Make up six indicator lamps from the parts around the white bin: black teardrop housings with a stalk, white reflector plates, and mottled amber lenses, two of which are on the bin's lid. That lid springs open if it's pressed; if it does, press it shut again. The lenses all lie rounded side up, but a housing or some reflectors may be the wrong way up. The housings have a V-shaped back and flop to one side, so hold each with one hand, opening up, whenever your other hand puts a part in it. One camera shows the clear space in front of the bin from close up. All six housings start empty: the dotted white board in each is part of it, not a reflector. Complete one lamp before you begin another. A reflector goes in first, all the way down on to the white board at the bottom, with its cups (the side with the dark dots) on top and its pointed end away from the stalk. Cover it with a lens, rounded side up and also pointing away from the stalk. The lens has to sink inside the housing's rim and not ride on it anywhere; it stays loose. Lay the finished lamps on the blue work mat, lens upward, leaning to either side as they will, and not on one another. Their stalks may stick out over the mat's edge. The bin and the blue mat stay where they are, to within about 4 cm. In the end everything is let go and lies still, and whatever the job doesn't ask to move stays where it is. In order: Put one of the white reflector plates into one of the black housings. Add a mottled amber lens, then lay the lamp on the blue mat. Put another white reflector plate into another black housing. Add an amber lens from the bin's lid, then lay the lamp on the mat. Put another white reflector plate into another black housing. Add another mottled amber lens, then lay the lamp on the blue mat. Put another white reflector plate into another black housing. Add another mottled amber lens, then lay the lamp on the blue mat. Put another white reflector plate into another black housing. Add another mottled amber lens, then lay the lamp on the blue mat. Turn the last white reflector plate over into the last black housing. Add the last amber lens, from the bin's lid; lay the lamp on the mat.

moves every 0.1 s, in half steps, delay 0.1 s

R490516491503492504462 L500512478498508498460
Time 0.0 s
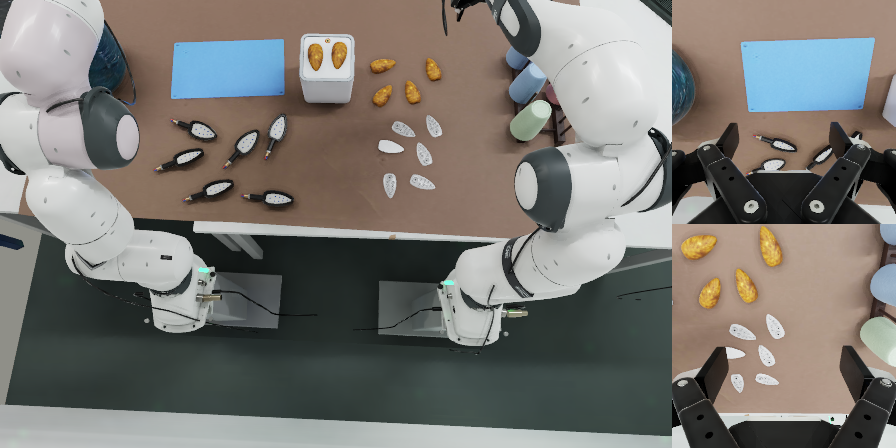C577 R579714418498600500600502494087e593648300 L406714439499600500600501503087e395654321

R481532483505482507462 L499524458495516497460
R460568466510464513464 L500548411493530495460
R443592449515450520481 L501564370490542491460
R431610428522440523500 L503574335490550487474
R429616414526434522500 L504580313489554484481
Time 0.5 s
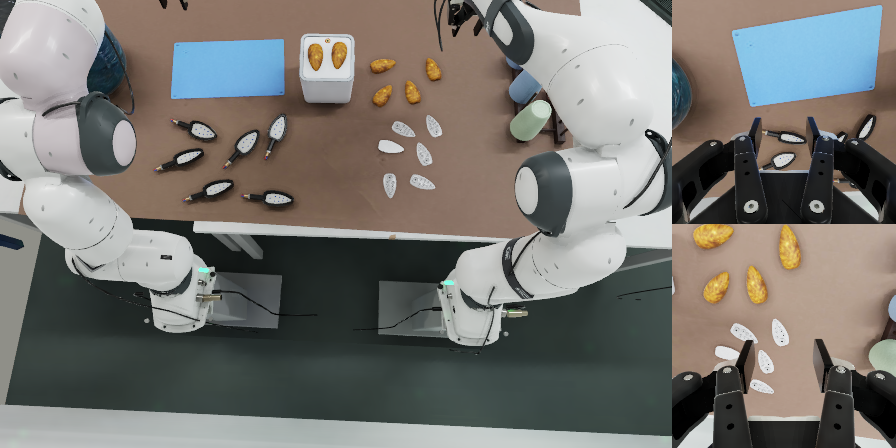C577 R573724417492600503599508513049e593648297 L405722431500600495599499487040e395652315

R430616406530434521500 L502582305491554481495
R432616404533434519500 L502586303493554481500
R434616407535434519500 L503586307494554479500
R434616409537434516500 L503588309494554479500
R437614413539436516500 L502586313496554476500
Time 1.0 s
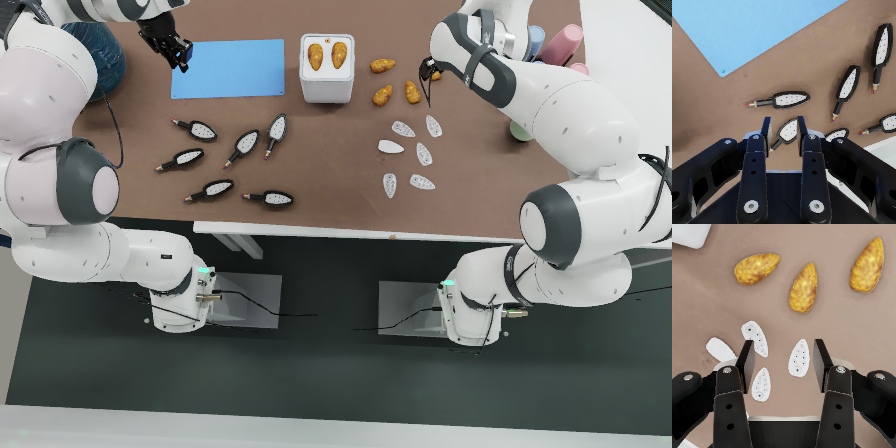C577 R558748404475596513582514555049e593646287 L405738400505598483588487454028e393647295

R438612417541438514500 L504586317496554474500
R447608426540446510500 L507584319497554472500
R457602436537452506500 L511584320499554472500
R475584458525468504500 L513584321501552469500
R491570479514482500500 L516584323501552467500
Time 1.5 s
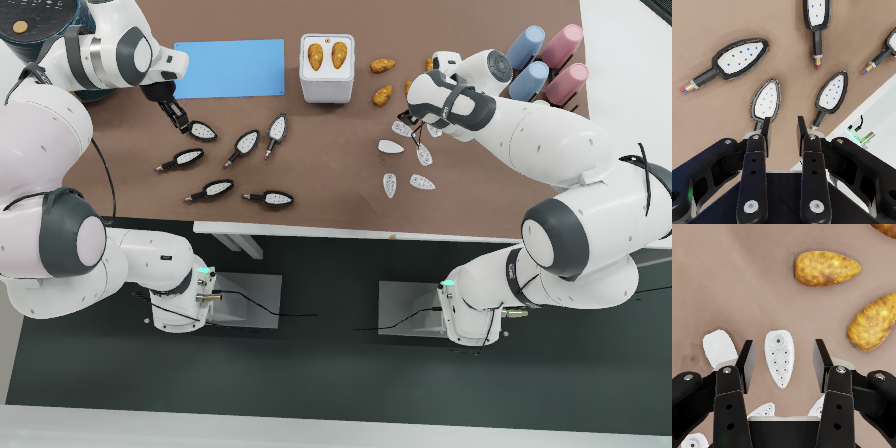C577 R546770391459589522555504584049e592646285 L403755368510596472564472428028e391647276

R500548498508492499500 L516584337503548469500
R503532508 L517582353503542469500
R501516508 L518574398506528477500
R498504511 L518564436507518483500
R496496511 L518544471508508489500
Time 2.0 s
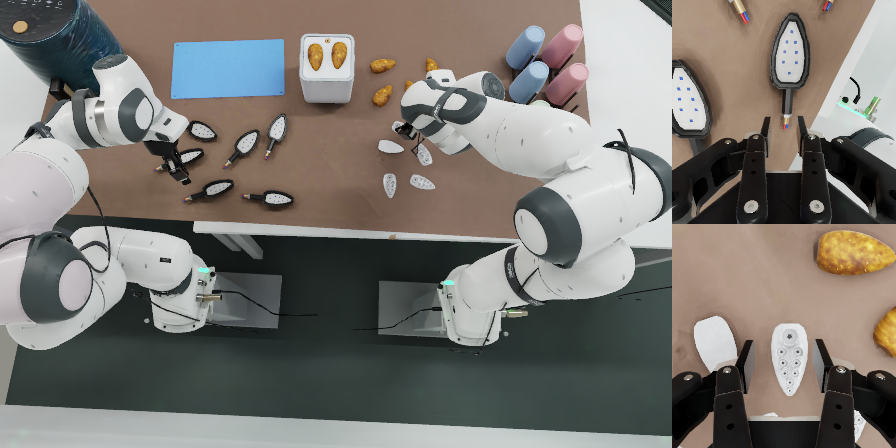C577 R546779388459588523549501587049e590646290 L403770343515592465539462416028e387650262

R496494511 L518528487507504493500
R498496511 L517512495505502493500
R498496511 L516504499505502493500
R498496511 L516502499505502493500
R497498507 L516502499505500493500
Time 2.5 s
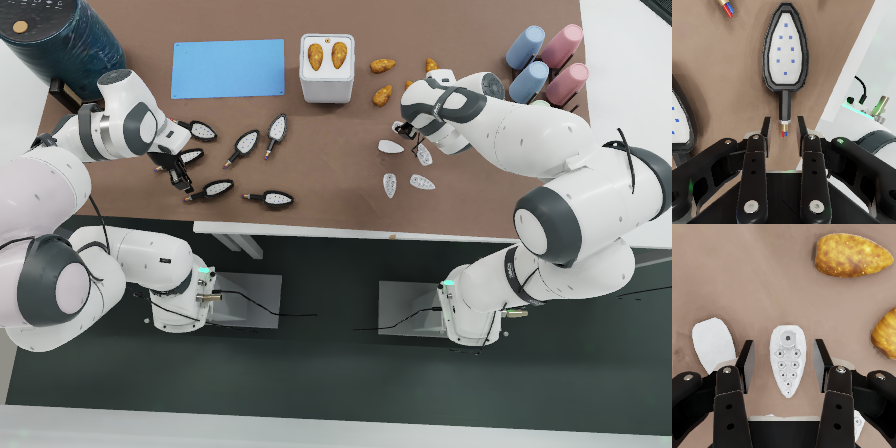C577 R546779389458588524550500587049e590646290 L403776339516593466535462414028e386650261

R499500504 L516502497503500493500
L516502497503500493500
L514500498503500493500
L510498498
L506498499
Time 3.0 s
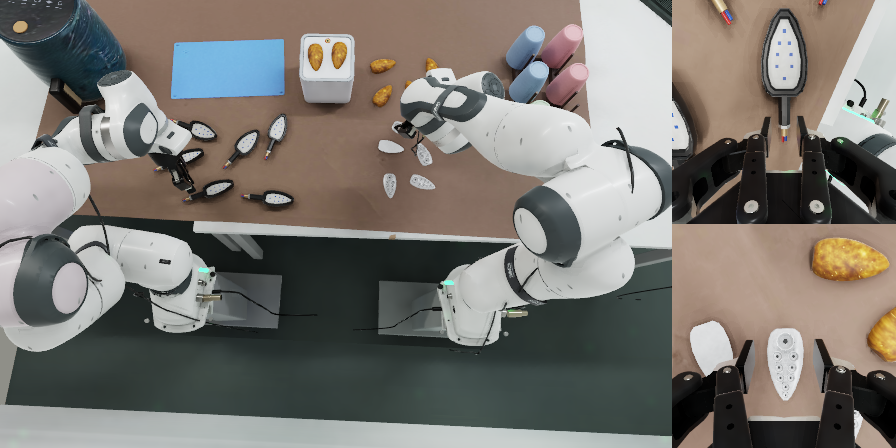C577 R545779389458588524550500587049e590647291 L404776339518593467534462414028e385650261

L502496500
L502496500
L500496498
hold
hold
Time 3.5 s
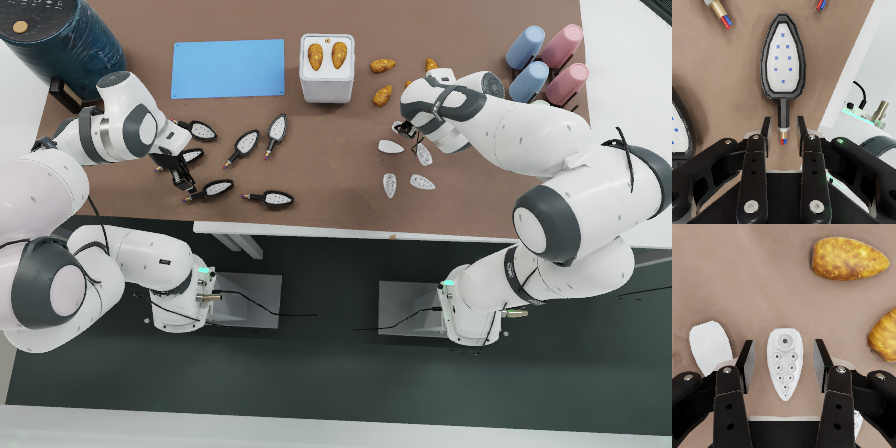C577 R545779389458588524550500587049e590647291 L405776339519593467534463413028e385651260

hold
hold
hold
hold
R500514500 L500516498
R500528502 L503532495
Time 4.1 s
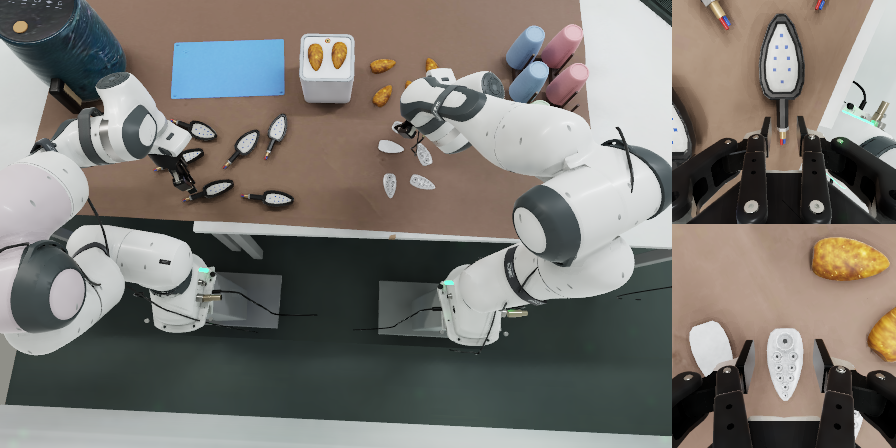C577 R545779389458588524550500587049e590647291 L405776339519593468533463413028e385651259

R500538502 L505544491
R501544504 L506552489
R499536506 L507544491
R499526506 L505536495
R497516507 L504528501
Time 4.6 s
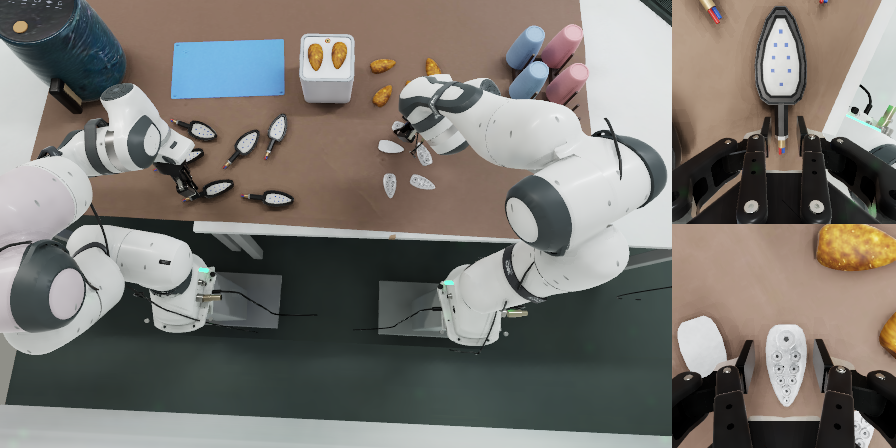C577 R546785389458587524550500587049e588648295 L406781337519593469534464413028e385651260

R497510505 L503524504
R498508502 L501522506
R498506502 L501520504
R498508502 L503520504
R498508502 L503520504
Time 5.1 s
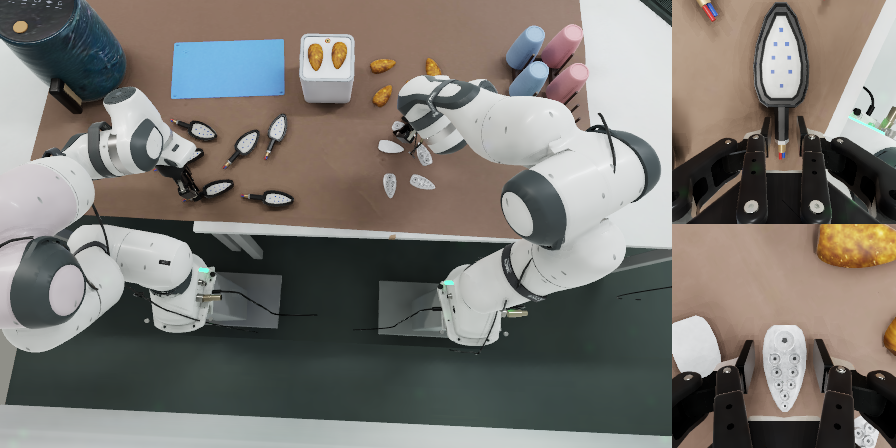C577 R546786389458588524550500587049e587648298 L406783336519593469534464413028e385651261

R498508502 L503518504
R498508502 L501516506
R498506502 L501514506
R498506502 L501514506
R498506500 L501514506
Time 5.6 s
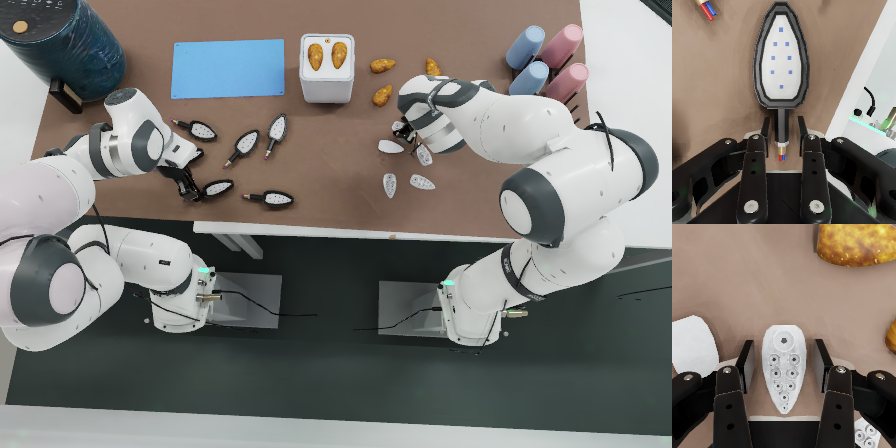C577 R546787390458587524550500587049e586648298 L406784336519593470534464413028e385650262

R498506500 L501512504
R498506500 L501510504
R498506500 L501506504
R500506500 L500506500
R500506500 L498506498
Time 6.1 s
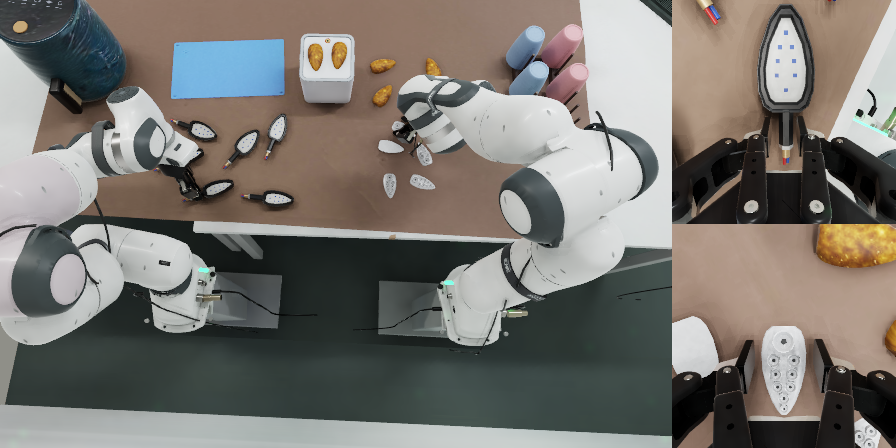C577 R545787390458587525550500587050e586649298 L406785337519593468534464413028e385649265

R500500500 L500500500
hold
hold
hold
hold
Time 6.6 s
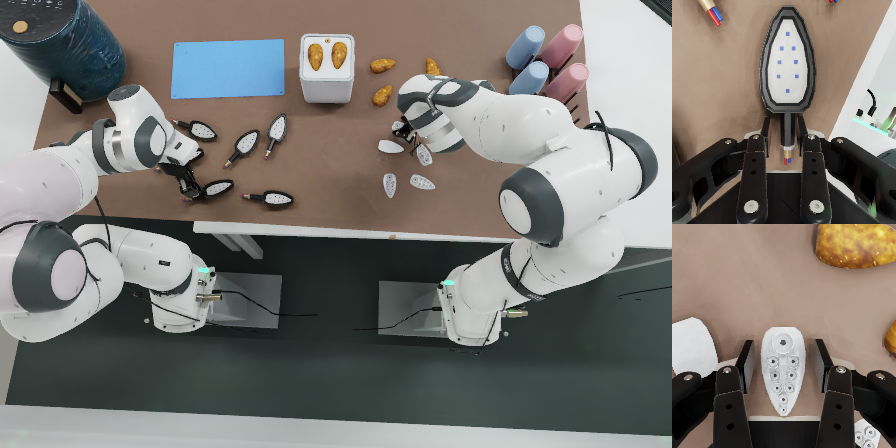C577 R545787390458587525550500587050e586649299 L406785337519593468534463413028e385649266

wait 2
L499502496
R500502498 L499502496
R502504498 L499504494
R502506498 L499506492
R502506498 L499506492
R502506498 L499506492
R502506498 L499506492
R502506498 L499506492
R502506498 L499506492
R502506498 L499506492
R502506498 L499506492
R502506498 L499506492
R502506498 L499506492
R502506498 L499506492
R502506498 L499506492
R502506498 L499506492
R502506498 L499506492
R502506498 L499506492
R502506498 L499506492
R502502498 L499504494
R502500498 L499502494
R502498498 L499500494
R502494498 L499498494
R502494498 L499498494
R502494498 L499498494
R502494498 L499498494
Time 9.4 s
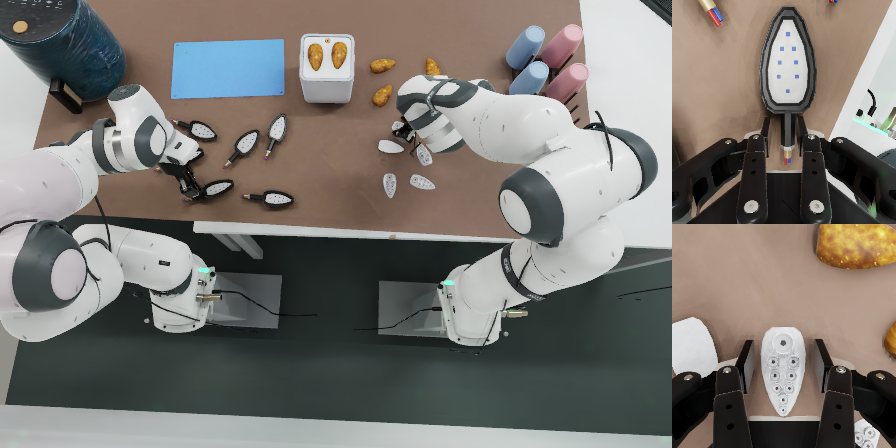C577 R545787390458588524549499587050e586649299 L406785337519593468534463413028e385649266

R502494498 L499498494
R502494498 L499498494
R502494498 L499498494
R502494498 L499498494
R502494498 L499498494
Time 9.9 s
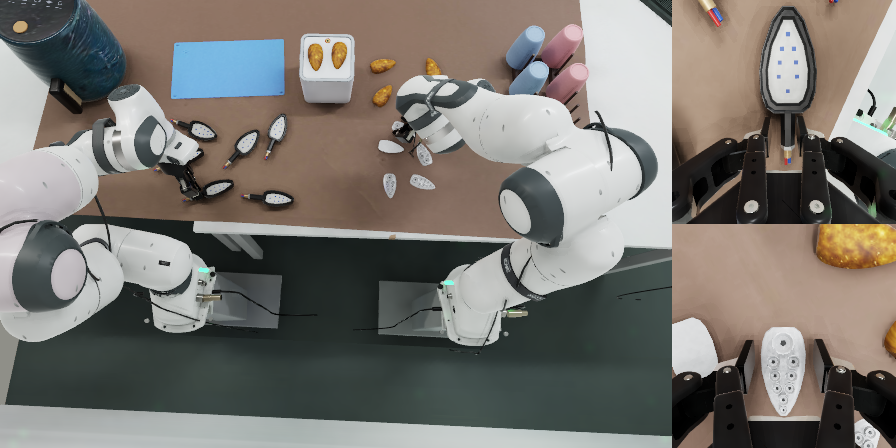C577 R545787390459588524550500587050e586649299 L406785337519593468534463413028e385649266

R502494498 L499498494
R502494498 L499498494
R502494498 L499498494
R502494498 L499498494
R502494498 L499498494
R502494498500500502460 L499498494500500500472
R502494498500500502460 L499498494500500500472
R502494498500500502460 L499498494500500500473
R501500496498500500468 L497498496502500502486
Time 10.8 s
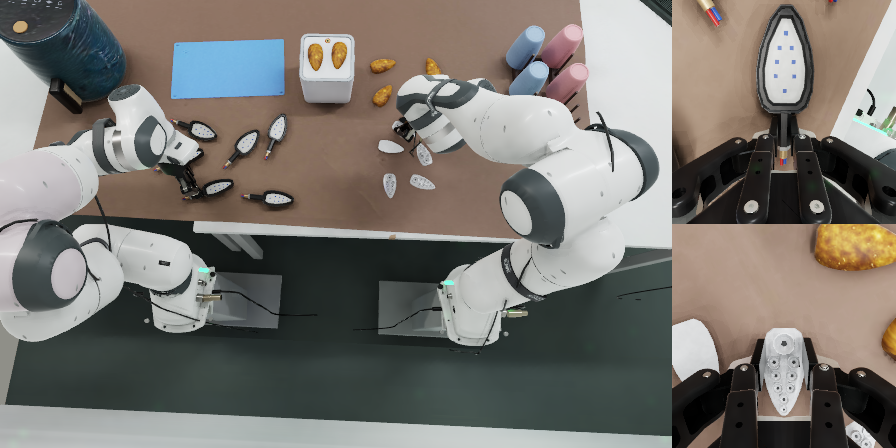C577 R545786390458588524550499587032e587648298 L406785337519593467534463414014e385649266

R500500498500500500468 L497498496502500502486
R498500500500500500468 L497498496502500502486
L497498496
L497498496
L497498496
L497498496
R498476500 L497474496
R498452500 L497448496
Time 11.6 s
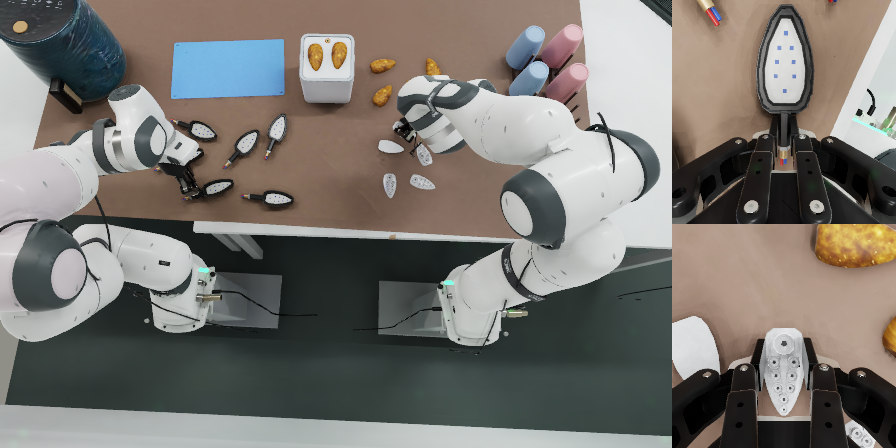C577 R546786390459588524550499587032e587648297 L406785337519593467533463414014e385649265

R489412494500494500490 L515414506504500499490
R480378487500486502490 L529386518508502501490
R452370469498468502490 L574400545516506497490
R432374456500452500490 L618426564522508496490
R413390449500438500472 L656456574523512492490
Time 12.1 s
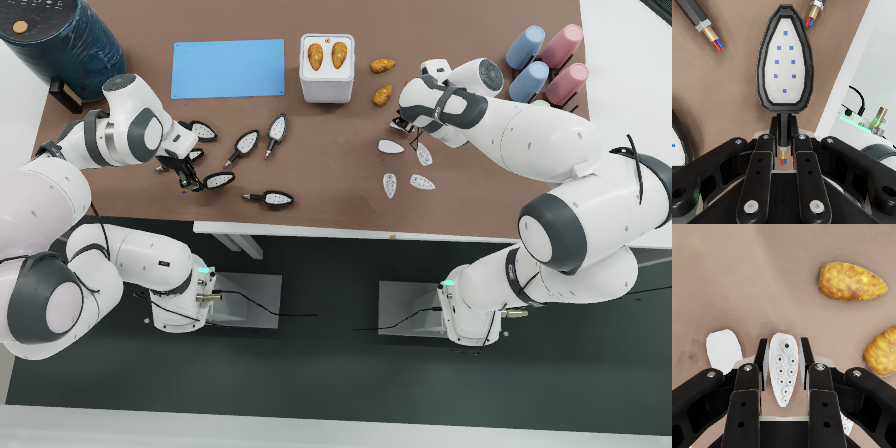C577 R541771388457588519540500592023e592646287 L412773340520594472531467411014e383652257

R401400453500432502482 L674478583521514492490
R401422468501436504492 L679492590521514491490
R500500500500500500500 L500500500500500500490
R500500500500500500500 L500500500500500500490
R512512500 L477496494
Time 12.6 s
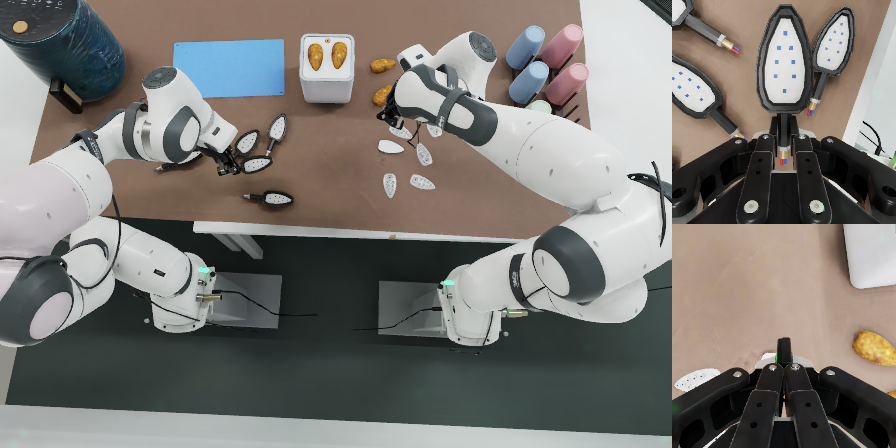C577 R529756380454588506513501599000e595645277 L434770349522596484523479405014e381651261

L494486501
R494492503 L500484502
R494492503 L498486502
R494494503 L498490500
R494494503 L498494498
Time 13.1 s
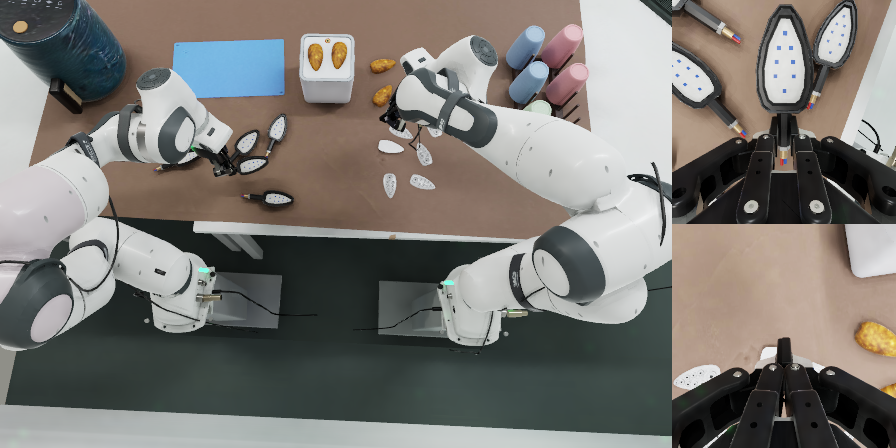C577 R530757380454589506515501599000e595645277 L432770349522596484524479405014e381651260

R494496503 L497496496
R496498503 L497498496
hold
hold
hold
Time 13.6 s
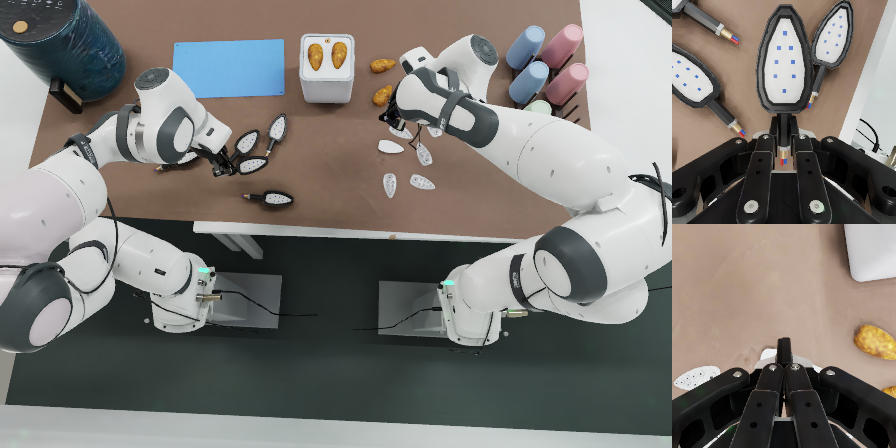C577 R530757380454588506514500599000e595645277 L432769348523596484524479405014e381652259

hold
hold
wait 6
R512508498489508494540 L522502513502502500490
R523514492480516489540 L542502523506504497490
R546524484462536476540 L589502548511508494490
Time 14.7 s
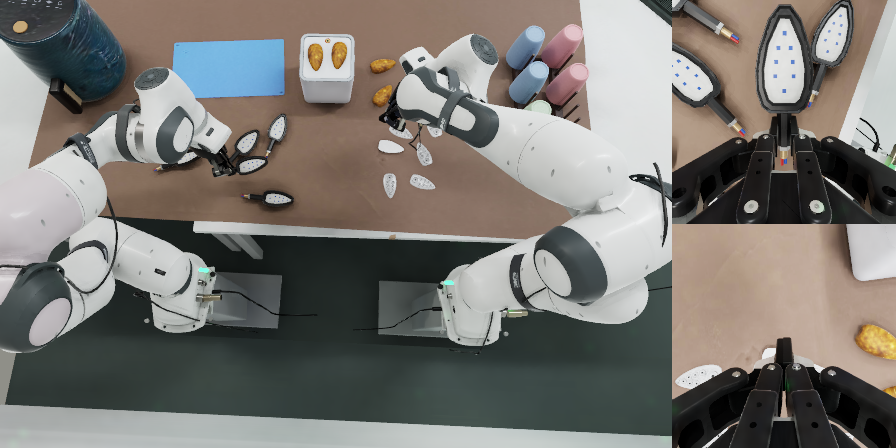C577 R530757379455589504514502599008e595645277 L432769348522596484523479405014e381651260

R566532481450552466535 L633506571515510491490
R580538479444564454522 L668512586515512491490
R584540478443570449509 L688522595513512492490
R581544477446574442500 L695530600511512490490
R581544477449574437500 L699534601511512490490
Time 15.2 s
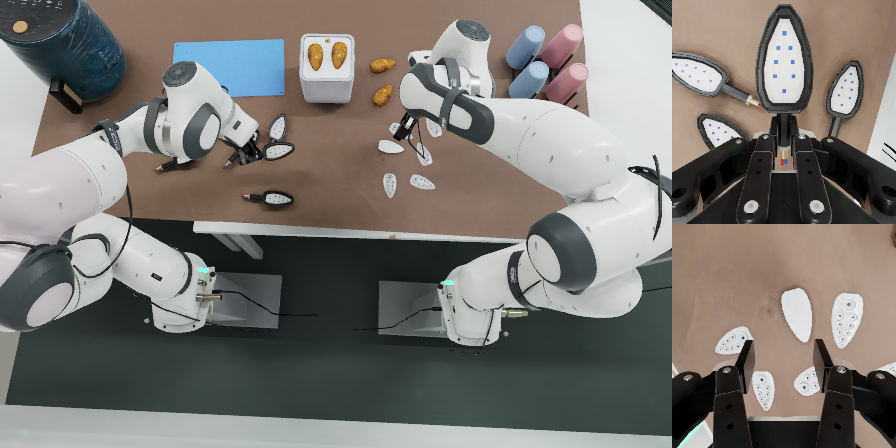C577 R544762372476596486548524584050e593645281 L453765359526596496514492401014e384649270

R579546477457574434500 L688536597508510489490
R579544477462572429500 L677536591508510489490
R572548480469564432500 L643534570506508489490
R562552482476558437500 L614530554505506491490
R539556492485540456500 L581528535501502492490
